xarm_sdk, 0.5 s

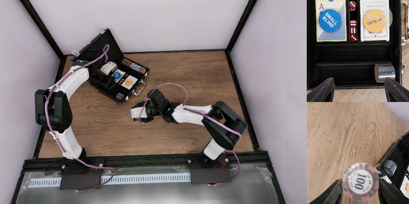R 232 48 116, 19 82 -54, 84 15 53, 39. L 424 183 125, 33 -27 -90, -58 -82 3, 57. Camera -162 -44 923, 49 -1 -87, -4 -100 -1
right.set_servo_cartesian([232.4, 47.7, 115.8, 135.8, -41.0, 133.0])
right.set_gripper_position(378)
left.set_servo_cartesian([424.1, 182.7, 125.2, 178.0, -25.2, -34.3])
left.set_gripper_position(547)

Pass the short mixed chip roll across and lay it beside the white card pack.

right.set_servo_cartesian([310.5, 23.3, 184.5, 93.8, -34.0, 162.6])
right.set_gripper_position(278)
left.set_servo_cartesian([368.1, 104.2, 187.7, 163.6, -48.7, -25.5])
left.set_gripper_position(535)
